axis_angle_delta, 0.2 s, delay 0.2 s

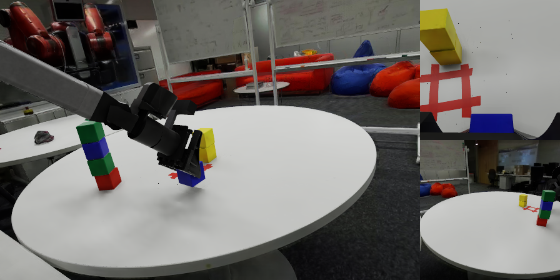R 475 -173 50, 73 -8 -67, -11 -99 -1, 47. Camera 45 -583 328, 75 57 -32, 55 -82 -16

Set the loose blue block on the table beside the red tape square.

position: 0.3 -0.1 0.9; rotation: -0.34 -0.88 0.35 1.3; gripper: 0.3
